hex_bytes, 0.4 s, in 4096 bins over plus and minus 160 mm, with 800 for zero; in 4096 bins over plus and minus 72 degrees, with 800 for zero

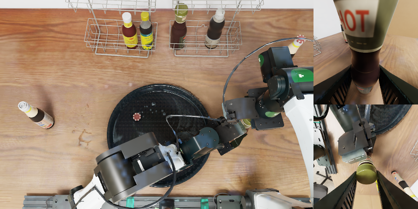R 260 683 208, 1 100 4, -12 -4 99, 42. L 254 801 206, 86 27 43, 44 0 -90, 53. Camera 896, 0 94 34, 100 0 0

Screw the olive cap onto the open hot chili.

7FF7F280980F7FDCD692E800800800800800800DE8
